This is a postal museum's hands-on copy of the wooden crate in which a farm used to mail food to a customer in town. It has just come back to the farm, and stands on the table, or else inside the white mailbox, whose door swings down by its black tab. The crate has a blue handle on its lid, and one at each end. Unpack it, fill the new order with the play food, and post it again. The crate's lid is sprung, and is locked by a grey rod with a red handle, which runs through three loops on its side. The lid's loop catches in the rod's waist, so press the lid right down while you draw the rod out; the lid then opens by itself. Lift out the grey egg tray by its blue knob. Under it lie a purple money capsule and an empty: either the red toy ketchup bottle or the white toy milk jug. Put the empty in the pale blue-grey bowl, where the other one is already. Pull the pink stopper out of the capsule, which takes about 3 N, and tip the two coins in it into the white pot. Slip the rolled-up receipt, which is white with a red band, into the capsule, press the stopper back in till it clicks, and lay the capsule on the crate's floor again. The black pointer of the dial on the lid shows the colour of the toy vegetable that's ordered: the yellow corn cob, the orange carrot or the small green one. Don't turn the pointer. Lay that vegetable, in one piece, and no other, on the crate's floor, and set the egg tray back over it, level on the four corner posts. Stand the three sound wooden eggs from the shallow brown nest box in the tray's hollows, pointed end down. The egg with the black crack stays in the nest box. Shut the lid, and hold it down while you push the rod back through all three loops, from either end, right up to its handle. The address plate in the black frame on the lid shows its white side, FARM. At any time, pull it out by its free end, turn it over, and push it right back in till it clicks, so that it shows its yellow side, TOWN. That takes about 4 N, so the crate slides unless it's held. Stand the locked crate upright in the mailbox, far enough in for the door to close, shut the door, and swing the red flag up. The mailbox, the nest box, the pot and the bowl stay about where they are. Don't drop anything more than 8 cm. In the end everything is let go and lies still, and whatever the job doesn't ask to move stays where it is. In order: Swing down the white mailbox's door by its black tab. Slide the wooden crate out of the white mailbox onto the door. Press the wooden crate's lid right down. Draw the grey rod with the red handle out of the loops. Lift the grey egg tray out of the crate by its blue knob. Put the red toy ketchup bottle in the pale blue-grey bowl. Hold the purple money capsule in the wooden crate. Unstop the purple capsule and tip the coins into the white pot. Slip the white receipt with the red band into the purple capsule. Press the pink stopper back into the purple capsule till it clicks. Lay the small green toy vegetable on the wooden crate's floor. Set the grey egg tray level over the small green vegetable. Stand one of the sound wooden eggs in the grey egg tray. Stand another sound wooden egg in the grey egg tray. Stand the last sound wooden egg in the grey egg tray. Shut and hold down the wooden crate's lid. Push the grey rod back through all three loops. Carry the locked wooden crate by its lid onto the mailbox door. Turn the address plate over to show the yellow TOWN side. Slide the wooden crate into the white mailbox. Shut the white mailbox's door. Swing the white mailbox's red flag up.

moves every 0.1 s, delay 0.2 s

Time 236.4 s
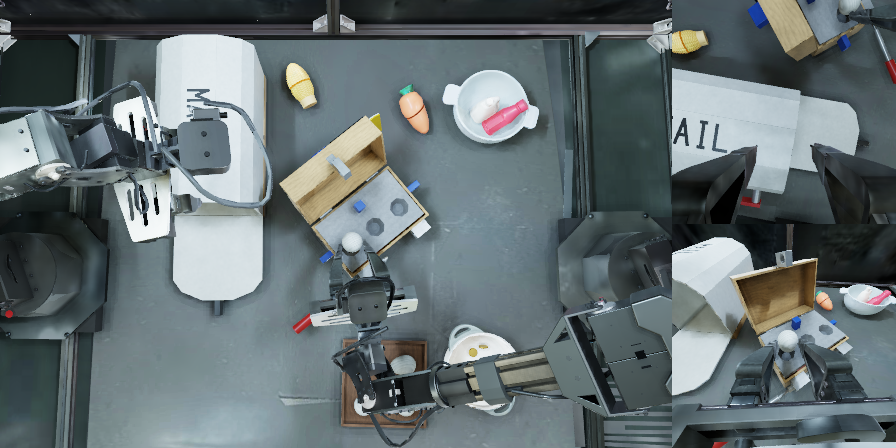C583 R509690267486535593599500515030 L457656283530595504482501598041

R497506497
R497505497
R498506498
R498504498
R498503498
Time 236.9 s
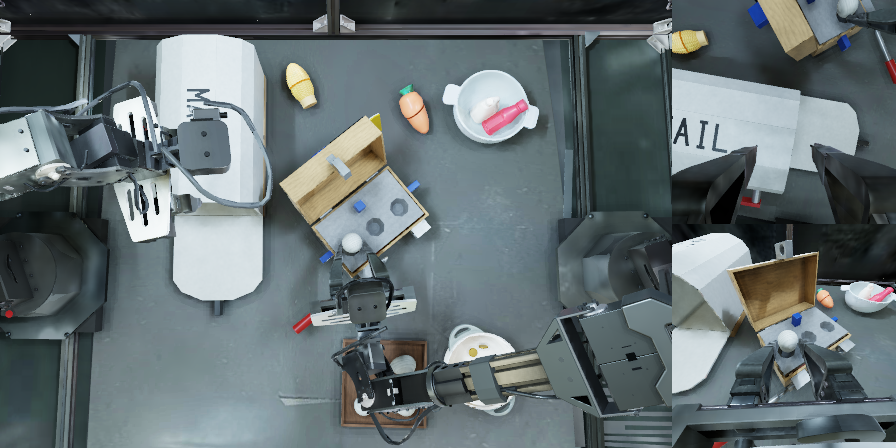C583 R509693267486535593599500515030 L457656283530595504482501598041

R499502498
R499502498
R499502498
R499502498
R499502498
R499502498
R499501498
R499500498
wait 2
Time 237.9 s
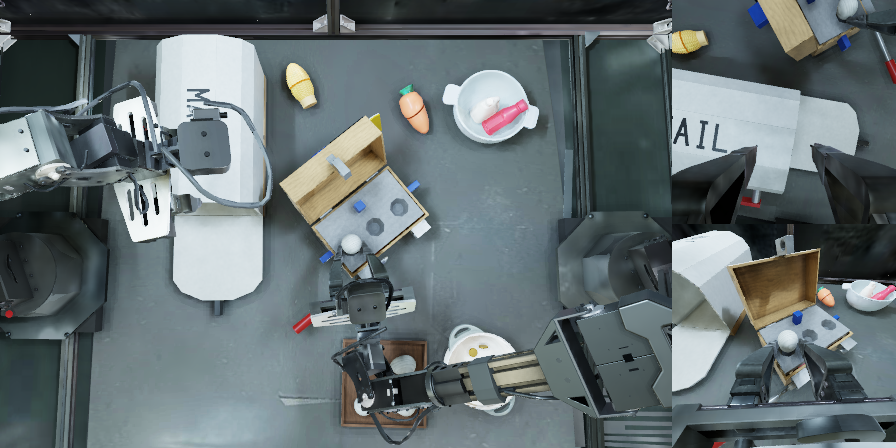C583 R509694267485535593599500515030 L457656283530595504482501598041

hold
R499500500500500500516
R499500500500500500516
R499500500500500500514
hold
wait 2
